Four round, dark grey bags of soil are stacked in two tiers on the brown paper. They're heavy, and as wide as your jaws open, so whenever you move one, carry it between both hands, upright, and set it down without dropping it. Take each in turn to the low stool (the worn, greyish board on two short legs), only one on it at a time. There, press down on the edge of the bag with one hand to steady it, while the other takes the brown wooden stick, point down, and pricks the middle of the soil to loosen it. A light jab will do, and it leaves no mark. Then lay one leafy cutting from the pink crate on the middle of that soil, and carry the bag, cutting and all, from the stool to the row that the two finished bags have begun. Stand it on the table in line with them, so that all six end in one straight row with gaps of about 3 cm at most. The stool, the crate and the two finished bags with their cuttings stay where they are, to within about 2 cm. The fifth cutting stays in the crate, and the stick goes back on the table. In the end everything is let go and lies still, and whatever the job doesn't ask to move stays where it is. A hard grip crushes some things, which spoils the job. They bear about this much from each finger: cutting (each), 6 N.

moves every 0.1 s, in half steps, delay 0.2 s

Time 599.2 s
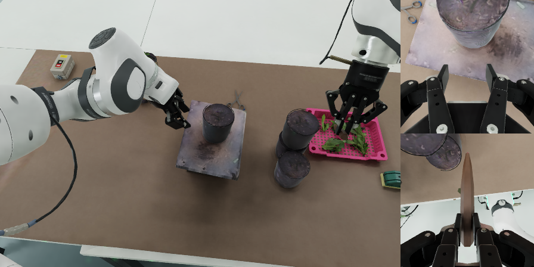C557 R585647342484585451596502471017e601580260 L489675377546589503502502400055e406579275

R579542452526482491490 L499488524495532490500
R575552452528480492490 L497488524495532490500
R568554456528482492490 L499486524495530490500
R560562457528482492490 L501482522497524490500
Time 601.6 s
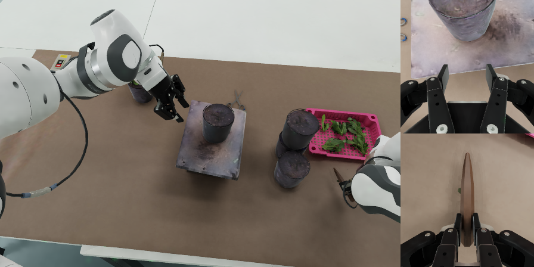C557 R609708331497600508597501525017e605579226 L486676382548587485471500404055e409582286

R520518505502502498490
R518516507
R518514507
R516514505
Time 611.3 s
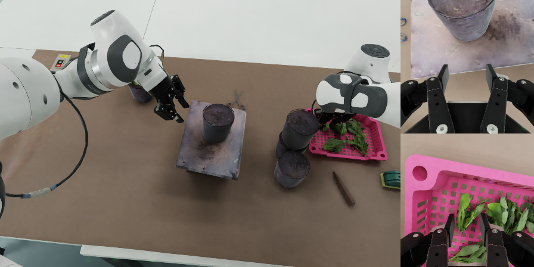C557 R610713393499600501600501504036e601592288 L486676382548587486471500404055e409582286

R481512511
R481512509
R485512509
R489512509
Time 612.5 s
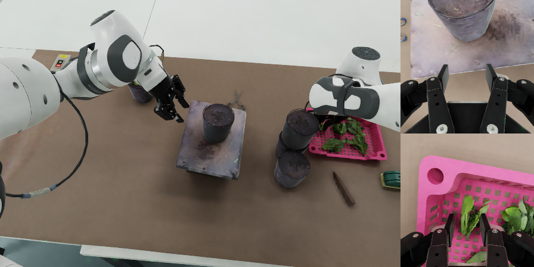C557 R605715393499600500600501504036e600592289 L486676382548587486471500404055e409582286

hold
hold
R500498496
R500498496
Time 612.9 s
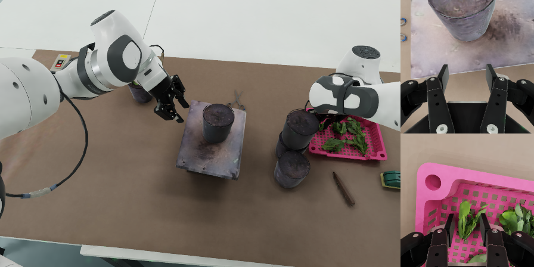C557 R606715395499600501600501504036e600593289 L486676382548587486471500404055e409582286

R500498496
R500498496
R500498496
R502498498
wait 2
R508498500
R514498503
R520498503
R524500505
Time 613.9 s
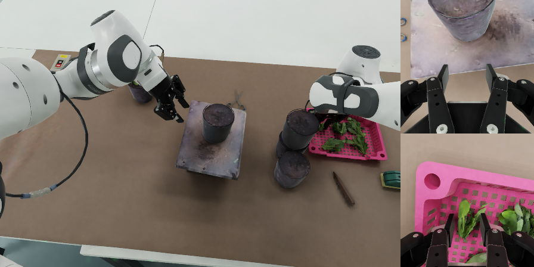C557 R606715394499600500600500503036e600593289 L486676382548587486471500404055e409582286

R520500503
R514502503
R508504502498496500485
R506504502498494500485
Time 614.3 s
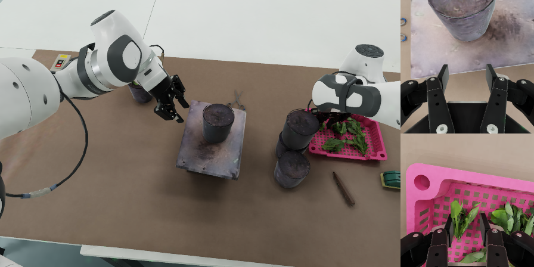C557 R609714395500600500600500502036e601593290 L486676382548587486471500404055e409582286

R506504504500494500487
R506504504
R506504502
R504504502
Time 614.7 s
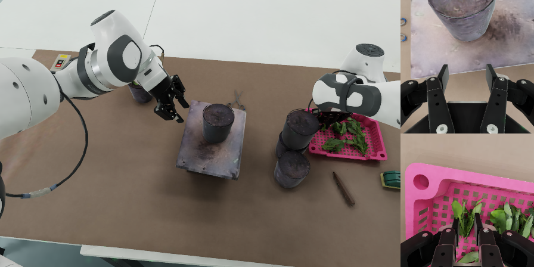C557 R609714395500600500600500504021e601593290 L486676382548587486471500404055e409582286

hold
hold
hold
hold
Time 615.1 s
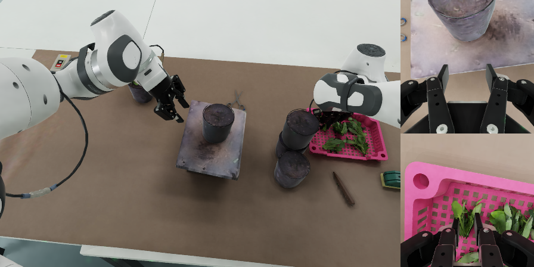C557 R609715395500600500600500505021e601593290 L486676382548587486471500404055e409582286

R498482502
R498462502
R496430500500498500500
R492402494500494500500
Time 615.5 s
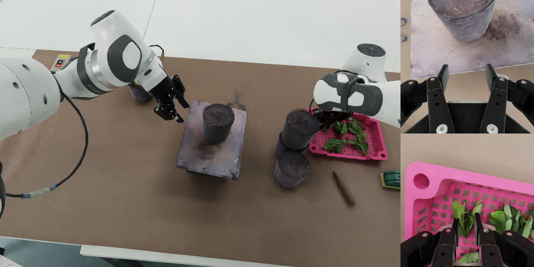C557 R609714395500600500600500505021e601593290 L486676382548587486471500404055e409582286

R483368487498484500500
R475346481498474500500
R467334476500466500500
R465332474500462502500
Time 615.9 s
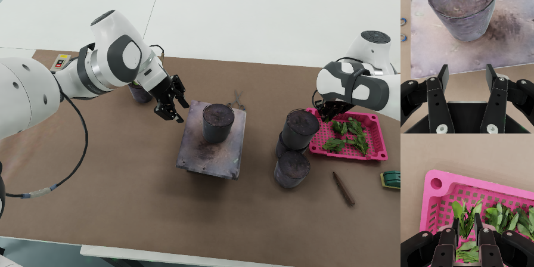C557 R609703397500600500600500510021e601591287 L486676382548587486471500404055e409582286

R461336472500460500500
R459342472498460500500
R435360471498456500500
R412378467498454500500
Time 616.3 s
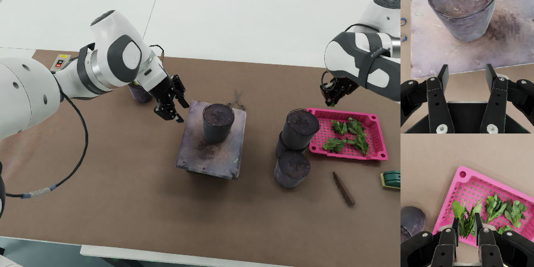C557 R603679396500600500596500529021e601586279 L486676382548587486471500404055e409582286

R400416467498458500500
R398448464498464498500
R402470465498468498500
R432482468498478498500
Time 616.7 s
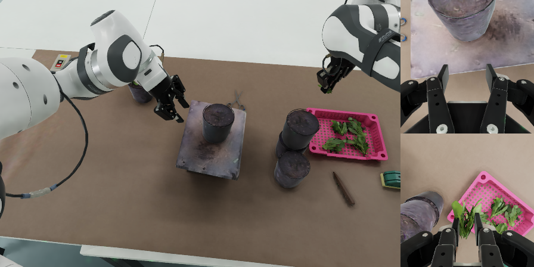C557 R589661393499600501586500552021e599584274 L486676382548587486471500404055e409582286

R434484468498480498500
R430484466498478500500
R418482462498476500500
R434482464498482500500
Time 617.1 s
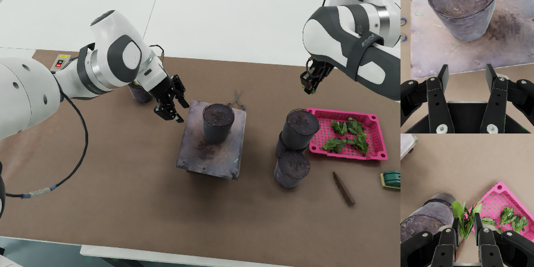C557 R577661391500600500579500562021e597584273 L486676382548587486471500404055e409582286

R430482464498480498500
R428482464500478498500
R416480461500476498500
R434482466500482498500
